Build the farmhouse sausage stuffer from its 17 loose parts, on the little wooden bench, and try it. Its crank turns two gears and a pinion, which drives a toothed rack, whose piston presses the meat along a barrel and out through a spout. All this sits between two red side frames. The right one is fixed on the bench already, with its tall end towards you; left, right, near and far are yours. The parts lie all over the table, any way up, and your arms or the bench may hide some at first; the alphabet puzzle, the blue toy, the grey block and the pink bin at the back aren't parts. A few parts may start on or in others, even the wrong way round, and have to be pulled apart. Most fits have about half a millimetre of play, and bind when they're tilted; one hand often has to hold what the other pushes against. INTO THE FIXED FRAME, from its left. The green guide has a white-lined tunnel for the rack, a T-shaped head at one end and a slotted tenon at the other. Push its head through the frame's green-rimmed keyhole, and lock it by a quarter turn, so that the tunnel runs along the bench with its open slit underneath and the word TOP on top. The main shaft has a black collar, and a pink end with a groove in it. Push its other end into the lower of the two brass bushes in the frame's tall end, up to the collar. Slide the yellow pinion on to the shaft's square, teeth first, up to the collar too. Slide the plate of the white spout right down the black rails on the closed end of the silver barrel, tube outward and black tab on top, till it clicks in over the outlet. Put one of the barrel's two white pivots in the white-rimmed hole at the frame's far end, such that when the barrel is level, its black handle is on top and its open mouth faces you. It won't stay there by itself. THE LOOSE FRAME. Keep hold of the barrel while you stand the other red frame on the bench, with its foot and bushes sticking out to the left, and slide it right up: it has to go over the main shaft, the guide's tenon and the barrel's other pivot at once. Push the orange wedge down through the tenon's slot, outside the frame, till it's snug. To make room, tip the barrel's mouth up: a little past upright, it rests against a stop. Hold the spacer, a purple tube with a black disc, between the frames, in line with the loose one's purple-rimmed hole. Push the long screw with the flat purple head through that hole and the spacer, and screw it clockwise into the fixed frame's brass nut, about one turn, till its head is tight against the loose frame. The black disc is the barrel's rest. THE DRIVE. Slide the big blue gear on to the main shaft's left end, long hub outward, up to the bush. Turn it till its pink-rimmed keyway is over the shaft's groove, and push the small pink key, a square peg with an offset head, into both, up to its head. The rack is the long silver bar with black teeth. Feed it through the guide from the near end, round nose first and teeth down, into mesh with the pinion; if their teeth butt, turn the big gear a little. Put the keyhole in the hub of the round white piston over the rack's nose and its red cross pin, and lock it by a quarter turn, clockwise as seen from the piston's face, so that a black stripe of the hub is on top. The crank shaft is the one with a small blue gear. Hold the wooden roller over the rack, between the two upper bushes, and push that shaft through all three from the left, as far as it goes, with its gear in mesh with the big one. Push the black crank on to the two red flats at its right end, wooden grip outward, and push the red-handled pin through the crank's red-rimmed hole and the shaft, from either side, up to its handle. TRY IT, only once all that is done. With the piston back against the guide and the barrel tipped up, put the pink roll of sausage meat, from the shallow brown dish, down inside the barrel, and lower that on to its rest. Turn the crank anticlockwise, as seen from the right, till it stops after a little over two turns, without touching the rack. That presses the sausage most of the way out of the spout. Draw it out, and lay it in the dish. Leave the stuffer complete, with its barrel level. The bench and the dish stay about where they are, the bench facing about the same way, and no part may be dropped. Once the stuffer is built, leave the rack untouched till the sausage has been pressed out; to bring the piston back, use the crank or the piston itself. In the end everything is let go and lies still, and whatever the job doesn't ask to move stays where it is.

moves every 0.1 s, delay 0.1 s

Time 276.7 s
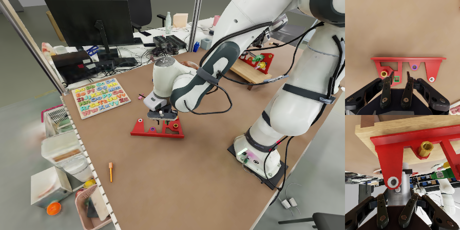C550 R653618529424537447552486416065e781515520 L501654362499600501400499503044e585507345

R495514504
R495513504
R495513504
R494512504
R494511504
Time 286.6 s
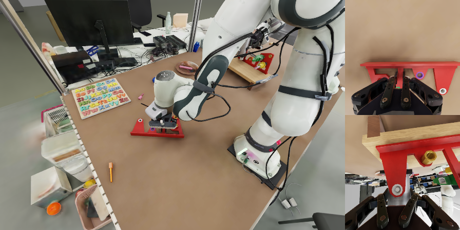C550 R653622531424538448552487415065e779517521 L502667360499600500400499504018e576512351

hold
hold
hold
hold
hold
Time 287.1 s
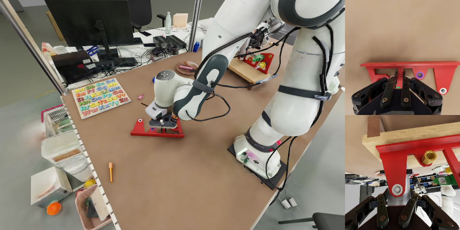C550 R653622531424538448552487415065e779517521 L502667360499600499400499504018e576512351

hold
L500490499
L501481499
L506460504501501499490
L512441511503502497490
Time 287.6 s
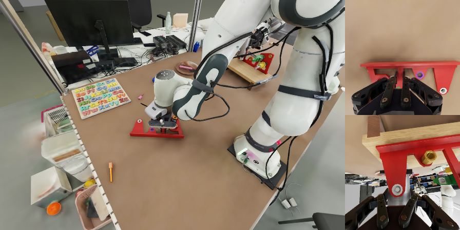C550 R653622531424538448552487415065e779517521 L502666359499600497400499503018e577511351

L525427524506505495490
L536421534509507493490
L533439527508505494490
L539442528508506493490
L545444529508508492490
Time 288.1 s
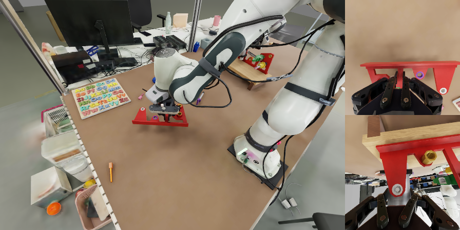C550 R653622531424538448552487415065e779517521 L507647367505600500400505509018e591504342

L552441536508509491490
L555437541509511491490
L543450531508508494490
L539458528508507494490
L538464527509507494490
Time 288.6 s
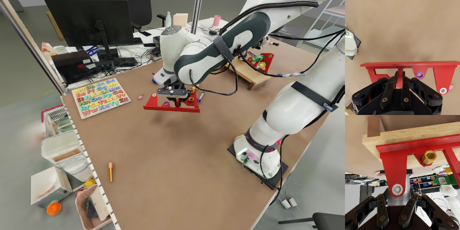C550 R653622531424538448552487415065e779517521 L521631378515599505403514519018e603501333

L541466531510507493490
L536470528509507494490
L537471531510508493490
L540472533511508492490
L543471537513510491490
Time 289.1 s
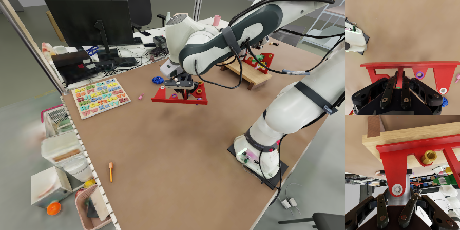C550 R653622531424538448552487415065e779517521 L529624384522597508405519524018e607501329

L536474531512509493490
L537475532512509493490
L539476534513510493490
L544476538514511492490
L538478532513509493490
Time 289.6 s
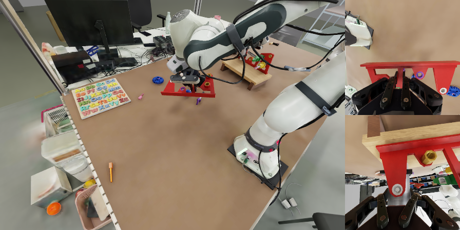C550 R653622531424538448551487415065e779517521 L542620395532594514409526533018e609501327

L539480532513509493490
L541481533514510492490
L546482537515511491490
L539484530514509493490
L540485531514509492490
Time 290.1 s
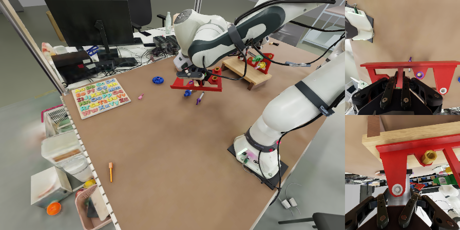C550 R653622531424538448551487415065e779517521 L553617406541589520415530543018e609501327

L541486532515509492490
L545486536516510491490
L538487531513508493490
L538488532514508492490
L539488534515508492490
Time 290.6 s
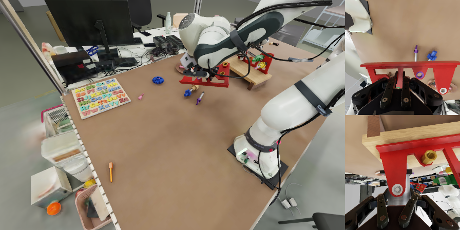C550 R653622531424538448551487415065e779517521 L565616415550583525421532552018e608501328

L543488537516509491490
L536488530514508492490
L537489531514508492490
L538488533516507491490
L542487537517508491490
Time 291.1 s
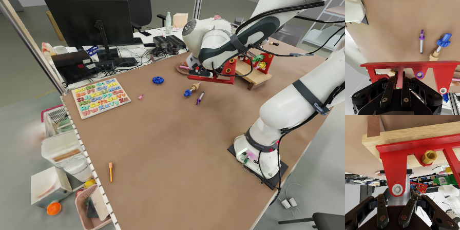C550 R653622531424538448551487415065e779517521 L577616425559575530427533560018e607501332

L535488531515507492490
L536488532516506492490
L537487534517506492490
L540486538519506491490
L534487531516506492490
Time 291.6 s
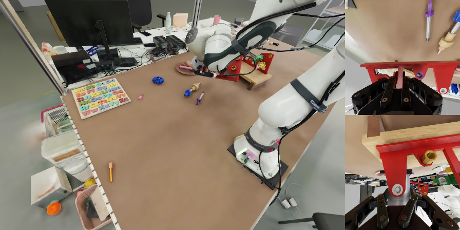C550 R653622531424538448551487415065e779517521 L589617435567566535434531568018e605501338

L534488532516506492490
L535487535517505492490
L538486540519505491490
L531486535517504492490
L531487536517504492490
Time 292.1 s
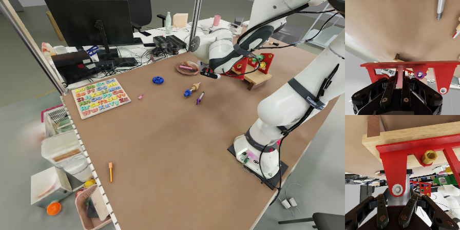C550 R653622531424538448551487415065e779517521 L601618444574555539440528575018e603502345

L532487538518504492490
L535487542520504491490
L529488536518503493490
L530490537518503493490
L531490539519502492490
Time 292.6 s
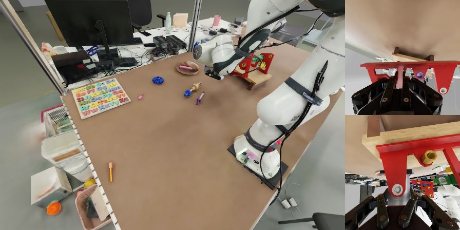C550 R653622531424538448551487415065e779517521 L613619454580543542445523580018e602504355

L535490542520502491490
L528489536517501492490
L528492537518501492490
L529492539519500492490
L532493543521499491490
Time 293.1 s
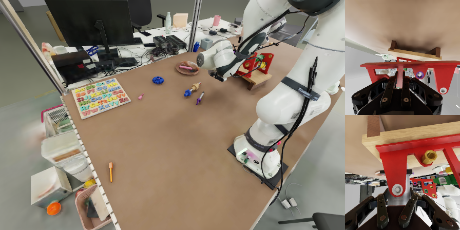C550 R653622531424538448551487415065e779517521 L624622463584531545448517584018e601509366

L526492537518499493490
L527494537518499493490
L527493539519498492490
L530494543521497491490
L524492536518497493490
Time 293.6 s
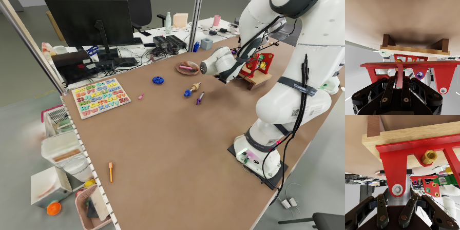C550 R653622531424538448551487415065e779517521 L635626473586518548450510586018e601515378

L525496536517497493490
L523496535517497493490
L520494534516497494490
L518495531514497495490
L514495528512497496490
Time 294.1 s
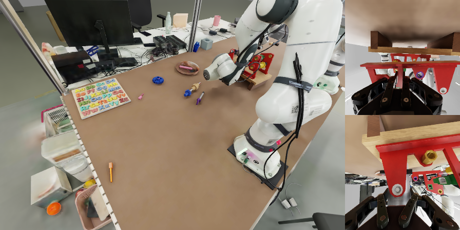C550 R653622531424538448552487415065e779517521 L645632481587508549450505587018e601524388

L509490523511497496490
L506488521511496497490
L505487519510496497490
L505487518509496497490
L504486516509496497490
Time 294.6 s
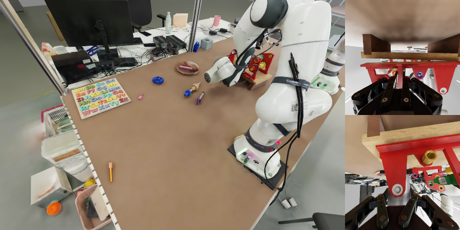C550 R653622531424538448552487415065e779517521 L649636484587505549451503587018e601529393

L504488516508496498490
L504489515507496498490
L505491515507496498490
L506492516506496498490
L505492515506496498490
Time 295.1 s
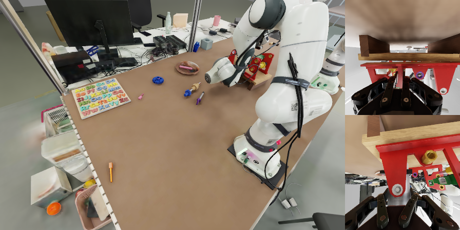C550 R653622531424538448552487415065e779517521 L650637485587504549451501587018e601530395

L503491514506497497490
L502490513505497498490
L501489512505496498490
L501489512505496498490
L501489511505496498490
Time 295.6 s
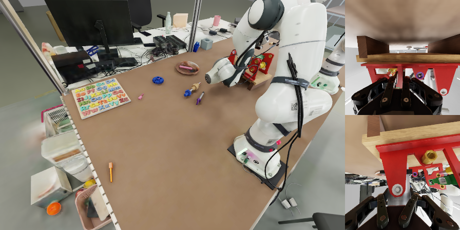C550 R653622531424538448552487415065e779517521 L651638486587503549451500587018e601531396

L501489511505496498490
L501489511505496498490
L501488511505496498490
L501488512505496498490
L500489510505497498490
L499489509505497498490
L499489509504497498490
L499488509504497498490
L499488509504498498490
L499488508504498498490
L499488508504498498490
L499488508504498498490
L499488508504498498490
L499488508504498498490
L499488507504498498490
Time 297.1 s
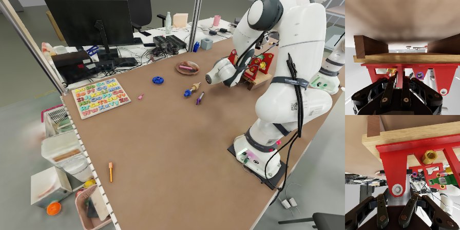C550 R653622531424538448552487415065e779517521 L651638487586502550450500586018e601532396

L498489505504498499490
L498492503503498499490
L497494501503499500490
L498494500
L498494500
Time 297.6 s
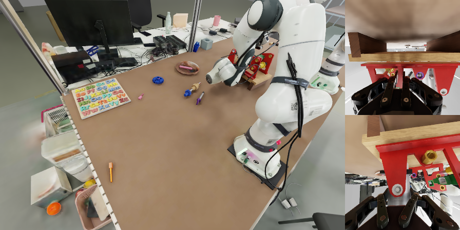C550 R653622531424538448552487415065e779517521 L652636489586501551449500586018e601532396

L498494500
L498494500
L498494500
L498494500
L498495500
L498496500
L499497499
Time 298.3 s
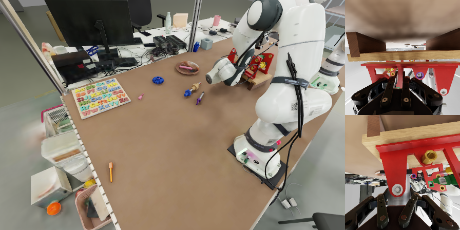C550 R653622531424538448552487415065e779517521 L651635489586500552448498586018e601532396

L500498499
L501498499
L501498499
L501498499
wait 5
L500501498
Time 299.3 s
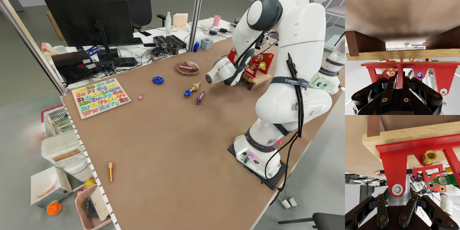C550 R653622531424538448552487415065e779517521 L651635489586499552448497585018e601532396

L500501498
L500501498
L500501498
L500501498
L500501498
L500501498
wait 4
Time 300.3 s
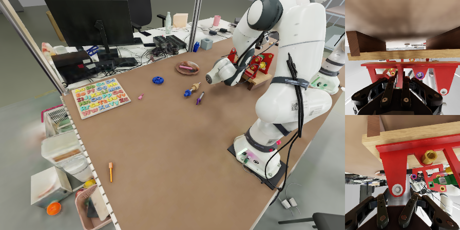C550 R653622531424538448552487415065e779517521 L651635489585499552448497585018e601531396

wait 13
L501503501
L503505501498500501490
L504507501
L506508502497500502490
L507507501
L506507502
L505506502
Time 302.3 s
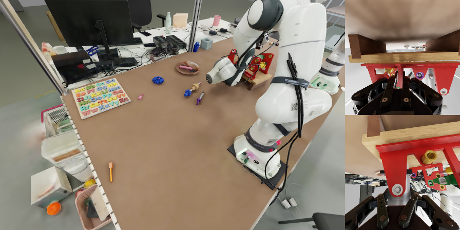C550 R653622531424538448552487415065e779517521 L651637489585502552448498585018e601531396

L504506502
L504506502
L504505502
L504505502
L504505502
L504505502
L504505502
L504505502
L503504502
L502503502
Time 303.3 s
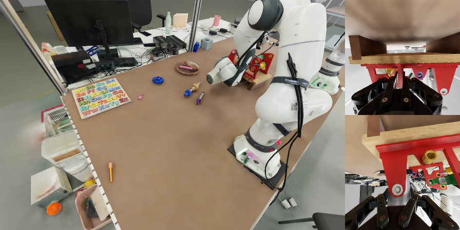C550 R653622531424538448552487415065e779517521 L652638489585503552448498585018e602532396

L501502502
L500502502
L500502502
L500502502
L500502502
L500502502
L500502502
L500502501
L500502500
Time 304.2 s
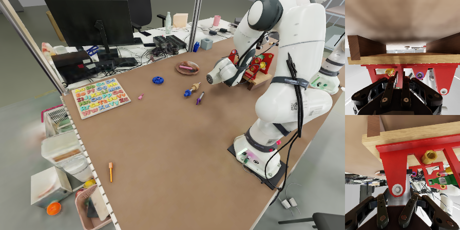C550 R653622531424538448552487415065e779517521 L652638489585503552448498585018e602532396

L500502500
L500502499
L500502499500500500514
L500502499500500500514
L500502499500500500514
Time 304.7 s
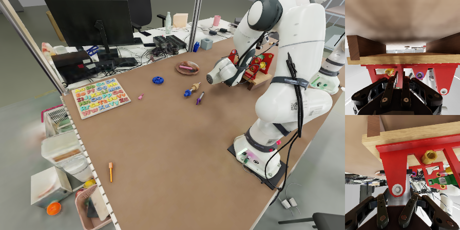C550 R653622531424538448552487415065e779517521 L652638490585503552448499585022e602532396

L500502499500500500506
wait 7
L501499500499500501500
L503499500498500503500
L504499501497500504500
L505498502496500506500
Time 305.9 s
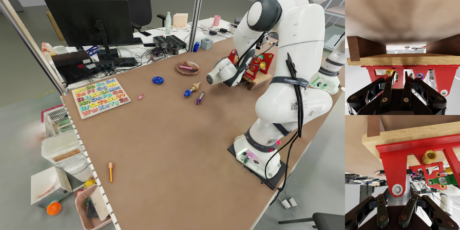C550 R653622531424538448552487415065e779517521 L653639490585503552448499585032e602532397

L505497503495499506500
L505495503495499507500
L504494502494499507500
L504494502494498507500
L502495500496498505500
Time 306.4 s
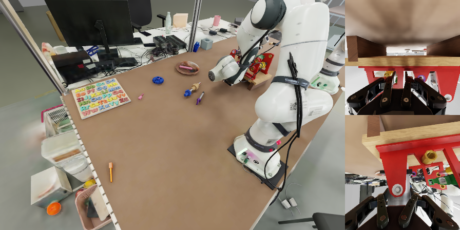C550 R653622531424538448552487415065e779517521 L655639491585510552448500586032e604530395

L501496498497498504500
L499497497498499503500
L498498496498499502500
L498498496498499502500
L498498496498499502500
L498498496498499502500
L498498496498499502500
L498498496499499502500
L498498496499499503500
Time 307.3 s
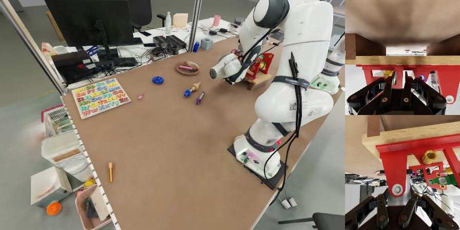C550 R653622531424538448552487415065e779517521 L656639492585513552448501585032e605529394

L498498496499499503500
L498498496499499503500
L498497496499499502500
L498497496
L499497495
L499498495
L499498495
L499498495
L499498495499499502468
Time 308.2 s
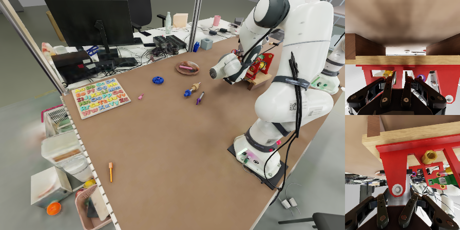C550 R653622531424538448552487415065e779517521 L655639492584513552448500585032e605529394

L499498495499499502468
L499497495499499501472
L499498496499499501481
L499498497499499501481
L499498497499499501481
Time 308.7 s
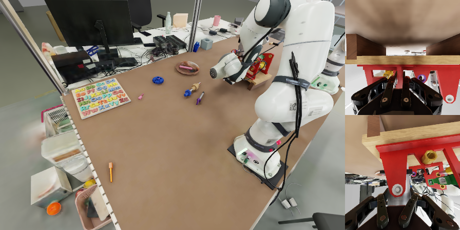C550 R653622531424538448552487415065e779517521 L655639492584515552447500585019e606528394

L500498497
L499498497
L499497497
L499497497
L499497497
L499497497
L499497497
L500497497
L500497498
L500497499
L501497500
